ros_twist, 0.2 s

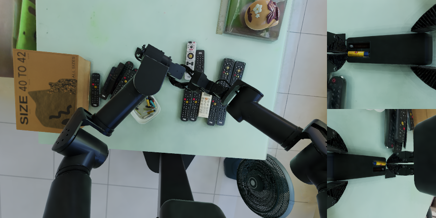R 405 66 22, 28 77 -57, 94 -34 0, 51. L 446 200 42, 8 23 -97, -94 34 0, 0. Camera 330 112 788, -13 -2 -99, 10 -100 0

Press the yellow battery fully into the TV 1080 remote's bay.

right_twist: {linear: {x: 0.000, y: 0.000, z: 0.000}, angular: {x: 0.00, y: 0.00, z: 0.00}}
right_gripper: {position: 0.010}
left_twist: {linear: {x: -0.003, y: -0.005, z: -0.007}, angular: {x: 0.00, y: 0.00, z: 0.00}}
left_gripper: {position: 0.000}
